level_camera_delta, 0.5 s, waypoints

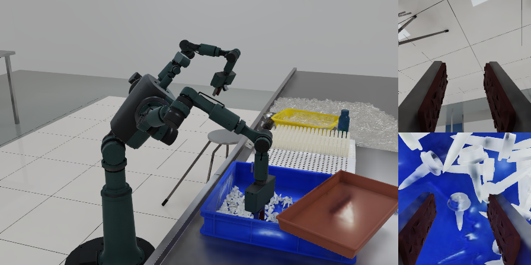R 207 797 1299, 1 100 0, 55 0 83, 34. L 99 653 2452, -37 89 27, -67 -5 -74, 23. Base. Camera 826, 0 34 94, 100 0 0

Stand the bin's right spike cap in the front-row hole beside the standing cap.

R499506500500500500475 L500500501500501500499 B500500500
